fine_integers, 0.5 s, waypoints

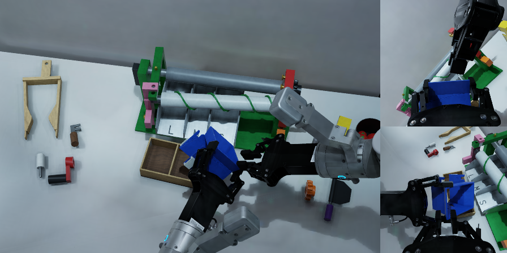R 523 -48 198, 13 81 -57, 97 -22 -8, 15. L 529 -9 171, 96 -29 -1, -23 -73 -64, 61. Camera 103 -15 1043, 48 8 -87, 15 -99 0
52301,-4764,19814,-18478,-14153,-8940,1485,52910,-893,17068,-18017,9742,-19947,6089

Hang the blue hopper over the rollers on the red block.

52466,-3984,19294,-18485,-14157,-8935,1368,52907,-901,17083,-18009,9756,-19945,1991
